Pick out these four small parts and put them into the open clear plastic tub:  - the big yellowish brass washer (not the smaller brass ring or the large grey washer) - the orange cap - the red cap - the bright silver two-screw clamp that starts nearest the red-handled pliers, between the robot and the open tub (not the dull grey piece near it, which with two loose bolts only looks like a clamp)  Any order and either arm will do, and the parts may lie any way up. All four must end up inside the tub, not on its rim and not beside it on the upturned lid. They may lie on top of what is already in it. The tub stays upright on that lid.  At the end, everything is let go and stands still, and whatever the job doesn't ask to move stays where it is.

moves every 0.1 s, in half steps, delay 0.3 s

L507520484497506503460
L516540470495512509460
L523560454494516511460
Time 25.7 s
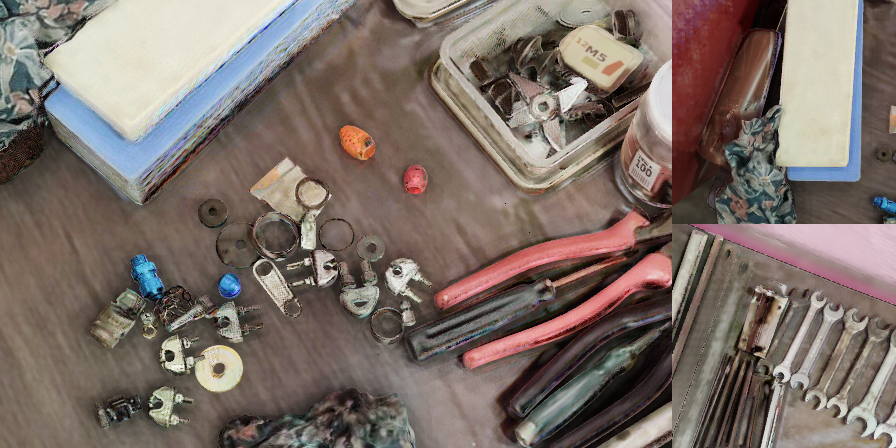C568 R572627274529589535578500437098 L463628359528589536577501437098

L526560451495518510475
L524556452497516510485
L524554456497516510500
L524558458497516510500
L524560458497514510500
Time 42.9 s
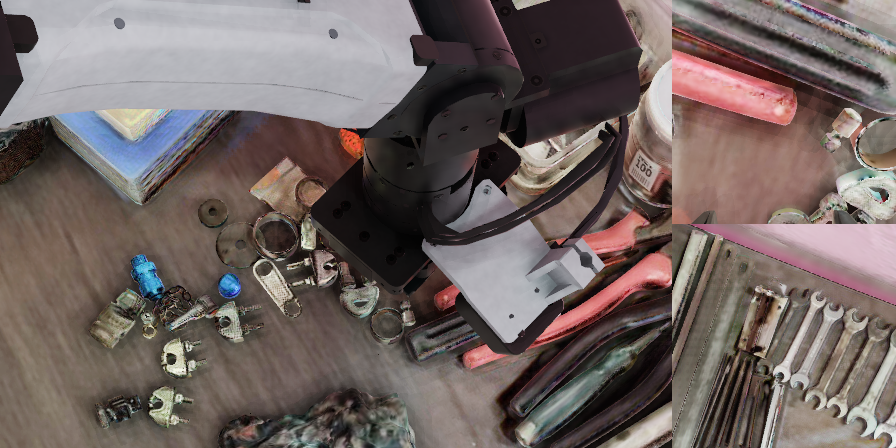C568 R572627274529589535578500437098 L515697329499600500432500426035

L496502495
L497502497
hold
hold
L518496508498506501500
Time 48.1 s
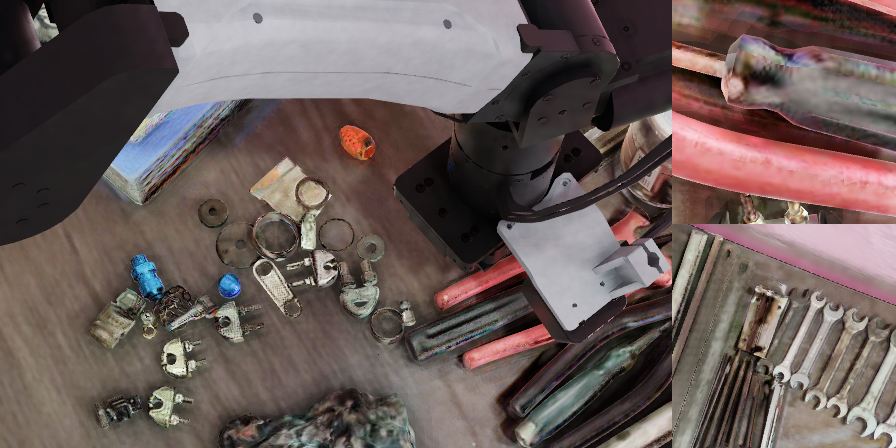C568 R572627274529589535578500437098 L527704335500600500424500435023

L493508498499500503495
L493506498499500503495
L493502498499500503505
L494502500
L496502500
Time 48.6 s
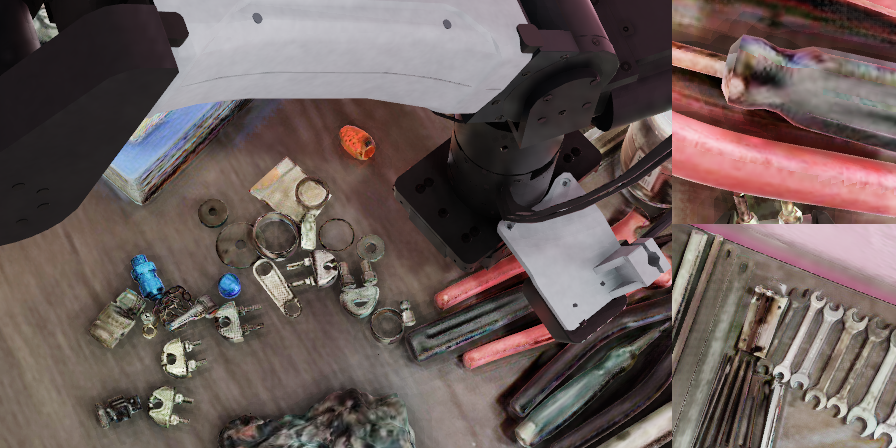C568 R572627274529589535578500437098 L527704335500600499424500435023

L496502500
L496502500
L496502500
L496502500
L496502500
L496502500
L496502500
L496502500
L496502500
L496502500
L496502500
L493492503500498500500
L492484507500496500500
L492448507501486497500
L493412509502474495500
L499386520503462492500
L517362528506456483500
L535372535509452475500
L534394536509450473500
L531424535506448476500
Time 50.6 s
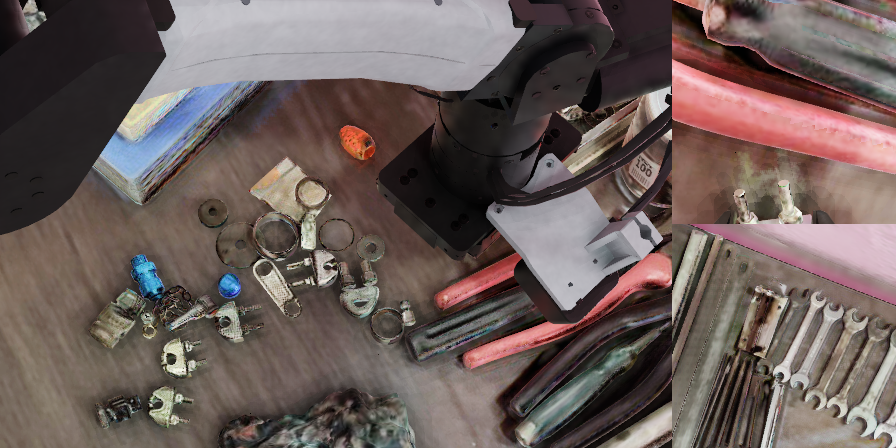C568 R572627274529589535578500437098 L524698336497600497434496425023

L532440539506448476500
L541442544507446474500
L547446548508448471500
L553450552510448470500
L555454553510448470500
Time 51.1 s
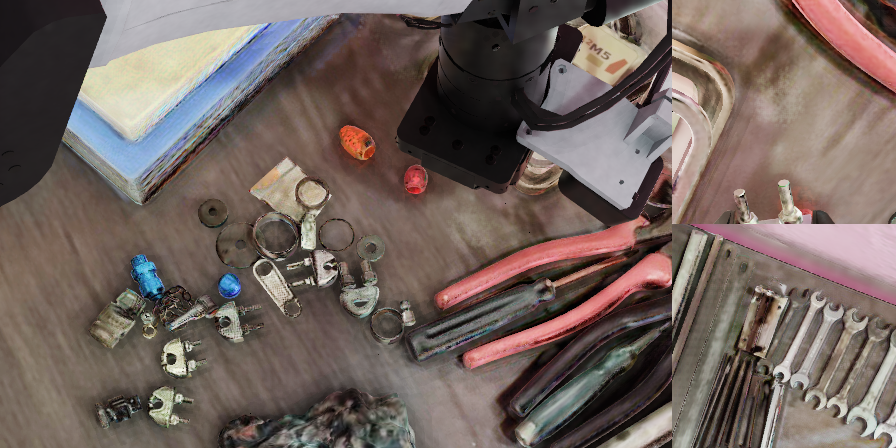C568 R572627274529589535578500437098 L526692343503600500461501408023

L557462551510446470500
L554472550509446473500
L551488547509448473500
L551494547509454475500
L549494543512460476500
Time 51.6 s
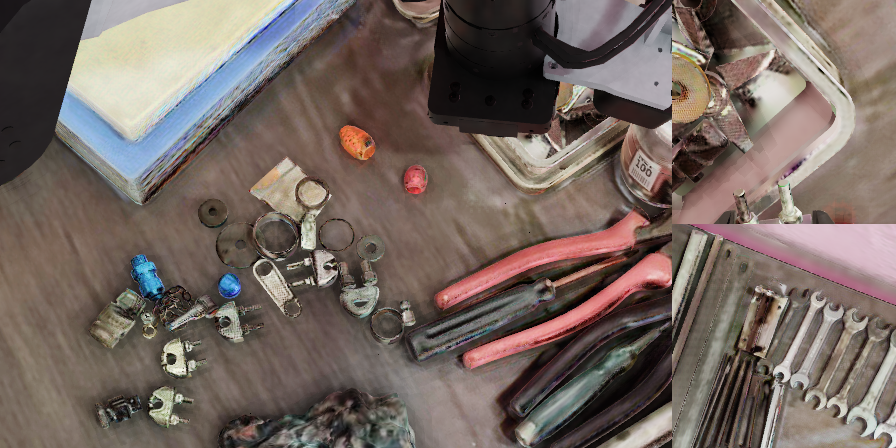C568 R572627274529589535578500437098 L529690350511599504493505400023

L539498534512470480500
L534500525510476483500
L530498522509482486500
L530494522510484487500
L528494521510486487500
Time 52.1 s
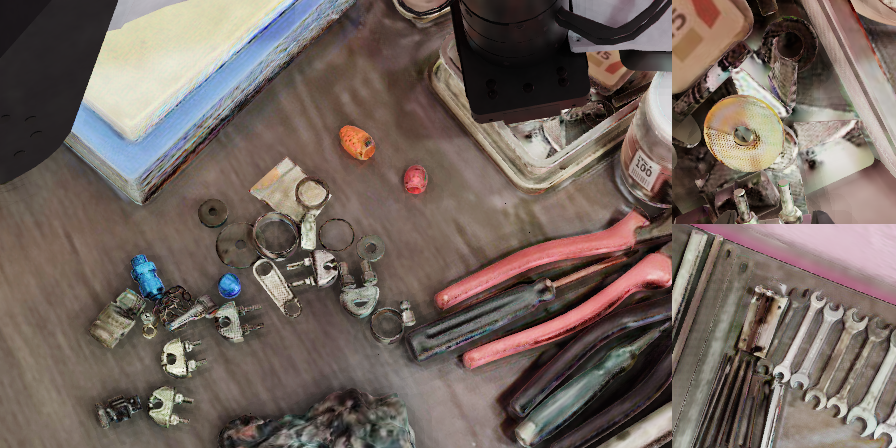C568 R572627274529589535578500437098 L533695355516598508516505401023

L528494521510488487500
L527492519510488487500
L527486519511492489500
L524484518511494489500
L521484515510496492500
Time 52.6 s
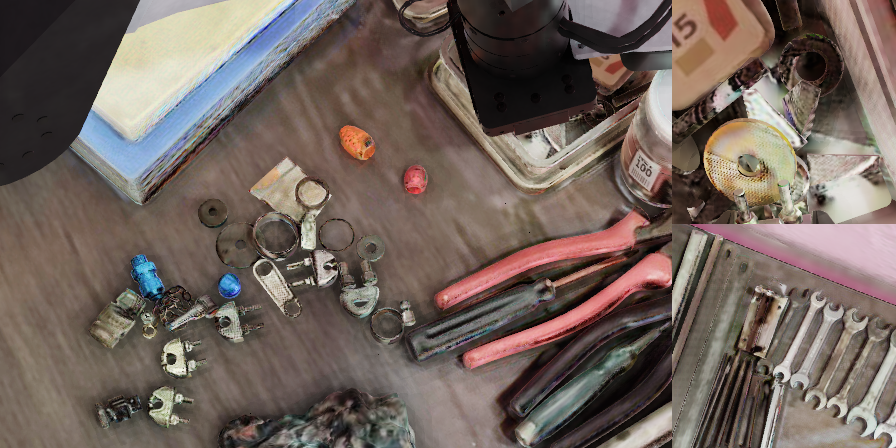C568 R572627274529589535578500437098 L534698355517598509523505403023

L521484515510498492500
L520484513510498492500
L518484514510498492500
L518484512508500493500
L514486507507500495500
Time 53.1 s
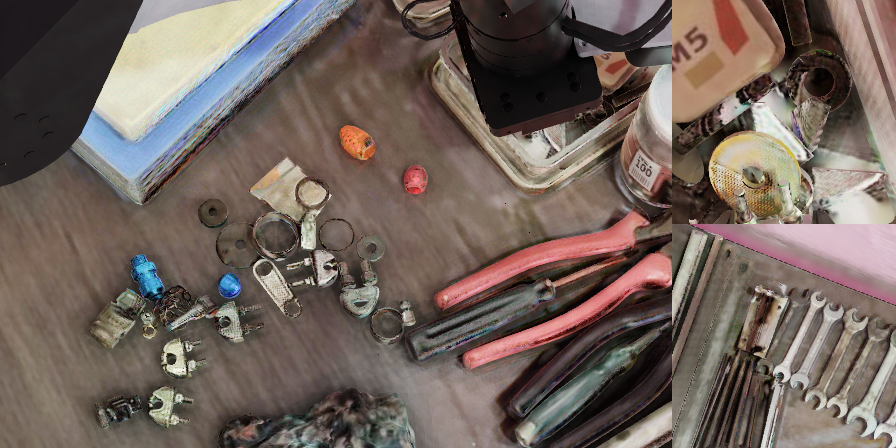C568 R572627274529589535578500437098 L535698356519598510525505403023

L510486505
L508488503
L505488502
L505488502
L505488502
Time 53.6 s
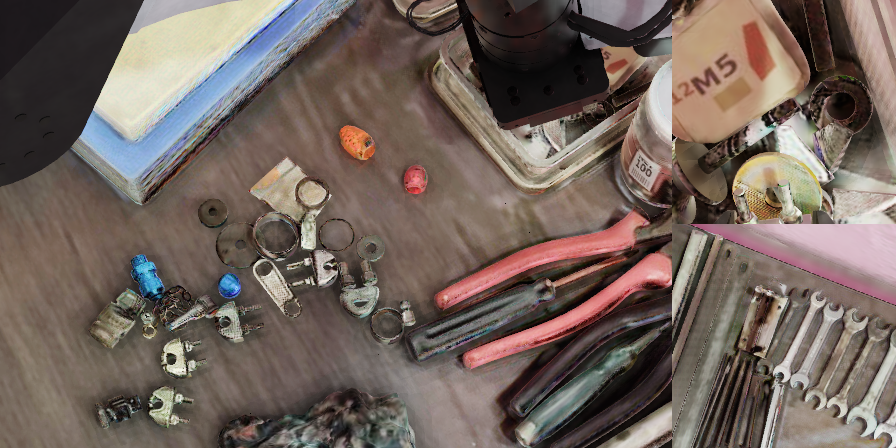C568 R572627274529589535578500437098 L536698358520597514526508404023

L505488502
L504490500
L504492500
L502494499
L502494499
L500496500
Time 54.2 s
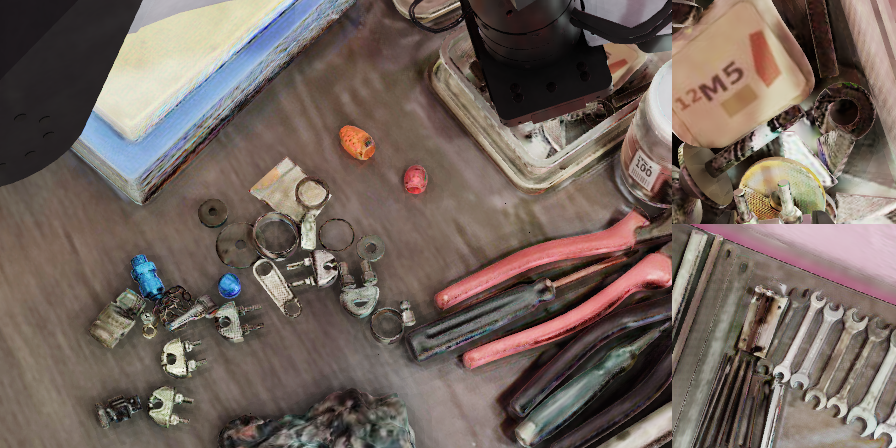C568 R572627274529589535578500437098 L537697358521597514526508404023

L500496500
L500496500
L500496500
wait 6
L500496500500500500514
L499498498500500500510
L499498498500500500506
hold
hold
hold
